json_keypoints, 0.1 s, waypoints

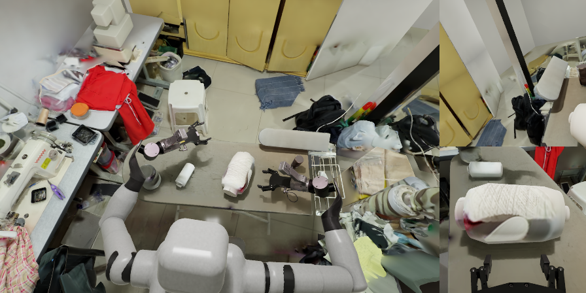R 396 -237 85, 24 83 -50, 95 -30 -5, 71. L 559 46 203, 56 -80 -22, -81 -48 -34, 71. Camera 19 -47 1144, 45 2 -89, 7 -100 2
{"right": {"points": [367.8, -337.4, 145.1, 353.3, -223.7, 87.4, 439.6, -251.0, 83.1]}, "left": {"points": [491.4, 141.4, 229.0, 522.1, 24.1, 187.1, 595.5, 67.3, 218.0]}}

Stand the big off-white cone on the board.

{"right": {"points": [368.0, -336.7, 145.8, 353.5, -223.0, 88.3, 439.8, -250.3, 83.9]}, "left": {"points": [481.2, 101.3, 216.7, 489.7, -12.6, 158.3, 568.5, 9.3, 197.4]}}
